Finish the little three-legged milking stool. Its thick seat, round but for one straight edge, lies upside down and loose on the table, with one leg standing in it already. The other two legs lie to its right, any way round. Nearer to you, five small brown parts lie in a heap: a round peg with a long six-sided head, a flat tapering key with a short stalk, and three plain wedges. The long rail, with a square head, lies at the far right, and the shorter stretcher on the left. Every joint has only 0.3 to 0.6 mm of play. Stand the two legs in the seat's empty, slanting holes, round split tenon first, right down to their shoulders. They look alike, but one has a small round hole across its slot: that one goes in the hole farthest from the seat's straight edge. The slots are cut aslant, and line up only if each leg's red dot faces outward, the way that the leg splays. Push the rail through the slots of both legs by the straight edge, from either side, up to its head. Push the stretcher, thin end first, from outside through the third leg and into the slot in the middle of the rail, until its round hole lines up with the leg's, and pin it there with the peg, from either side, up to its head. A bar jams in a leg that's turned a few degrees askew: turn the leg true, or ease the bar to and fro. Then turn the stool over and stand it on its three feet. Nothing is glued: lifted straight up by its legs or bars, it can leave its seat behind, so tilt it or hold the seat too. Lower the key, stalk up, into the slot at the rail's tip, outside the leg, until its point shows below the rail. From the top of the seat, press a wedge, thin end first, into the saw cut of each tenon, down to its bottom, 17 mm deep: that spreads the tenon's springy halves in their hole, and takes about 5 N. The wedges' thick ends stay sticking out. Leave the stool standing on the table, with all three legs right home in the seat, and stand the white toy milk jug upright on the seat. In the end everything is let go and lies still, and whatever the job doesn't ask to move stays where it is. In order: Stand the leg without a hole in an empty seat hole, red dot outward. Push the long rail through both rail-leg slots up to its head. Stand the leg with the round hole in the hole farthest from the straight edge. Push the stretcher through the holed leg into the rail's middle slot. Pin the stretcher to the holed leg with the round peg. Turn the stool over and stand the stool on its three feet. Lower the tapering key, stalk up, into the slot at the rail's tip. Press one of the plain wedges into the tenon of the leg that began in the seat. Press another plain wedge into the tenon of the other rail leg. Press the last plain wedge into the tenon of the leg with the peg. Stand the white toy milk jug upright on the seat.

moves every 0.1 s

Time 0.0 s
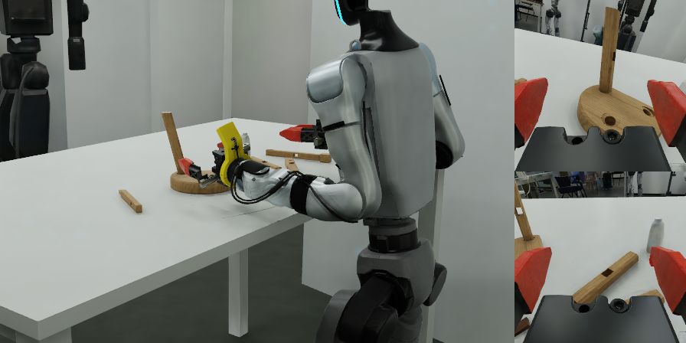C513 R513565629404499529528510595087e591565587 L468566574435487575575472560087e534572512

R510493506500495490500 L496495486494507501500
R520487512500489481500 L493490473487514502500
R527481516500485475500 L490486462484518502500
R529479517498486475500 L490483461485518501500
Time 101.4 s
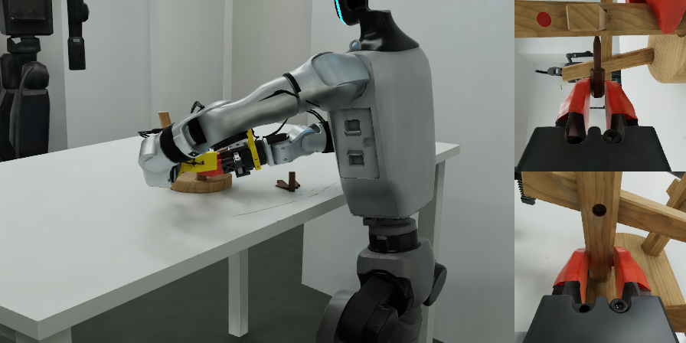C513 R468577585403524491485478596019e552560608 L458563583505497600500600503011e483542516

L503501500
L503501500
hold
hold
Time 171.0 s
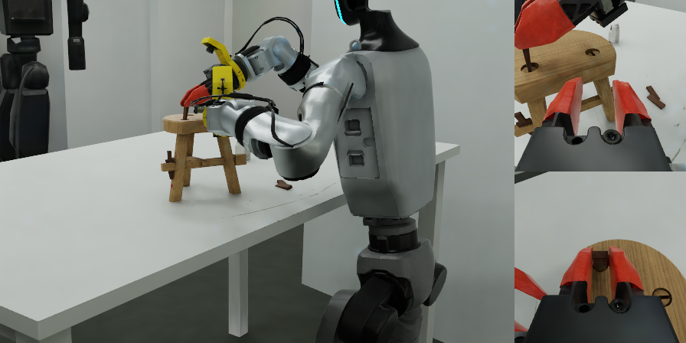C513 R463543573422543455454509588012e531540609 L480549568494517598600498506025e510546487

R501502499
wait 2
R500506499501500498490
R500511498501500497490
R500514499502500497490
R500514500501500497490
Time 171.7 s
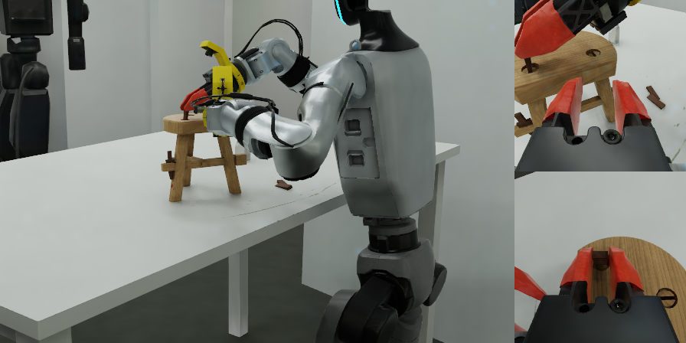C513 R463545572423545455453509588012e531540609 L480549568494517598600498506025e510546487

R501514501501500497490
R501513501501500496490
R502514501502500495490
R503515502502501495490
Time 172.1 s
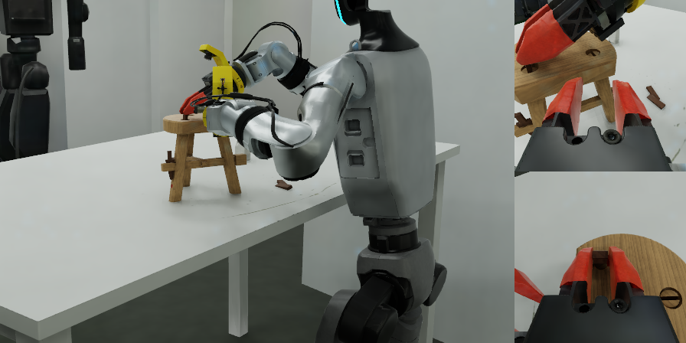C513 R463547572423545455453509588012e532541609 L480549568494517598600498506025e510546487

R503517501502500495490
R504516501502500495490
R503515502502500495490
R503514502501501495490
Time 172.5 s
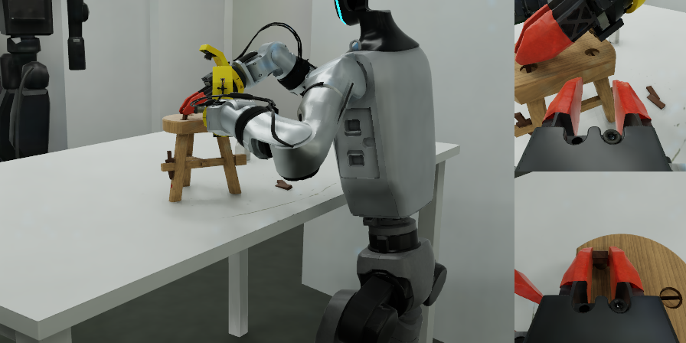C513 R462546572423544455454509588012e532541609 L480549568494517598600498506025e510546487

R504514502501501495490
R504513502501501495490
R504514502502500494490
R504514502502500494490
R504514502502500494490
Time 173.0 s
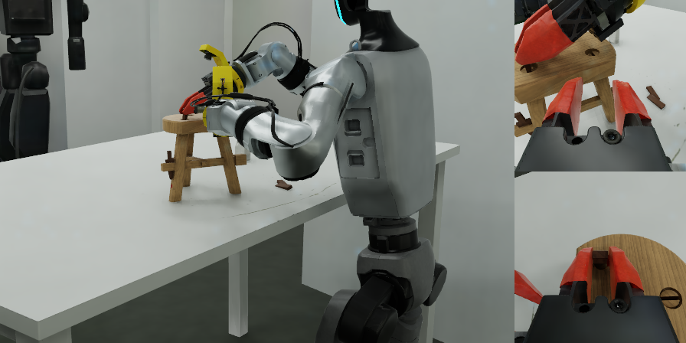C513 R462546572423545455454509588012e532541609 L480549568494517598600498506025e510546487

R504513502501500495490
R504513502501500495490
R502507501501500498490
R500500500500500500490
hold
R501503499
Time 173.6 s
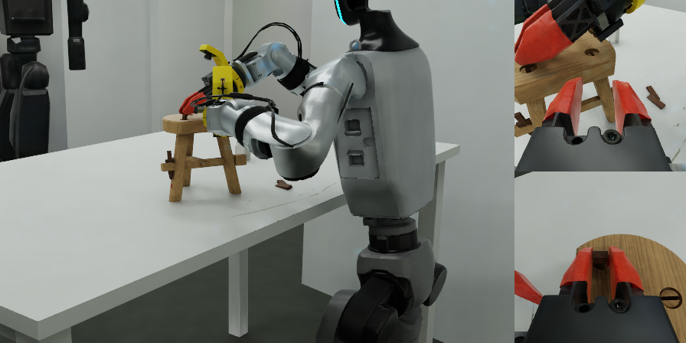C513 R462546572423545455454509588012e532541608 L480549568494517598600498506025e510546487

R502504499500500498514
R502505500501500498509
R501505501501500498506
R499498502
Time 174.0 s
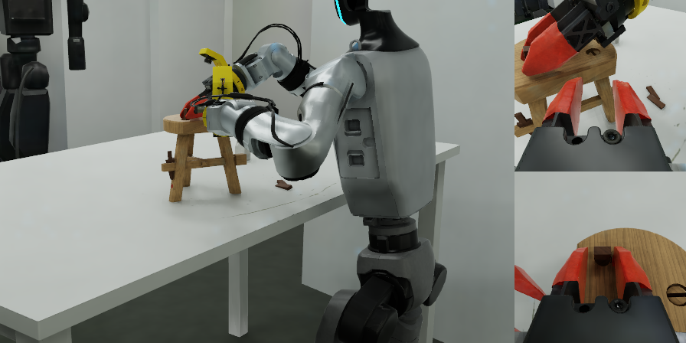C513 R463549572424547455453510588021e532541608 L480549568494517598600498506025e510546487

R499498501
R499498501
R499498501
R499498500
R505493503
R510488506
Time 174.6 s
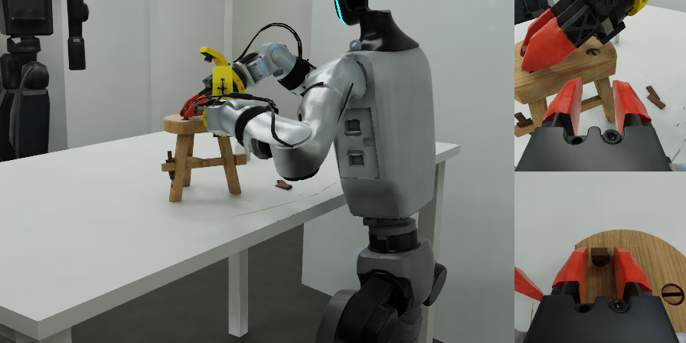C513 R463547573424547456454509588021e532541609 L480549568494517598600498506025e510546487

R517482508
R520481509
R524487508510493498500
R526495507520487497500
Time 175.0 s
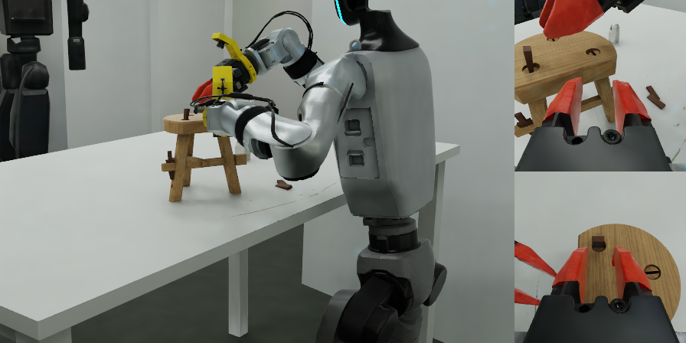C513 R470541577425549457451502587021e533537613 L480549568494517598600498506025e510546487

R528501506527483496506
R529507505529482495506
R528508507529481495500e513459517
R527508508528481495500e515457514
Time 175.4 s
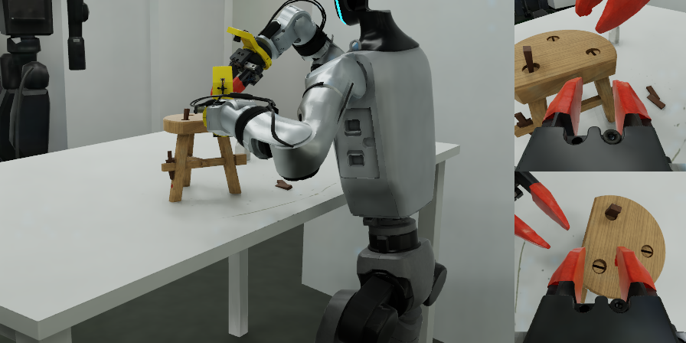C513 R479540579436567461433477570026e536524619 L480549568494517598600498506025e510546487

R526508508526480494500
R526509506525478493500
R526510509524478493500
R525511510524478493500
